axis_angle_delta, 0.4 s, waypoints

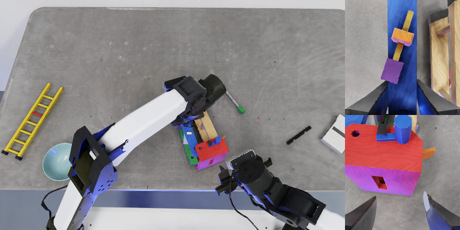R 192 -141 109, 58 32 -75, 46 -89 -2, 47. L 342 -10 110, 28 10 -95, 33 -94 0, 26. Camera 13 15 839, 41 1 -91, 2 -100 0

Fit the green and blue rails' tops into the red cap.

right position: 0.8 1.0 -1.8; rotation: 0.18 -0.69 -0.70 6.2; gripper: 4.7
left gripper: 0.0
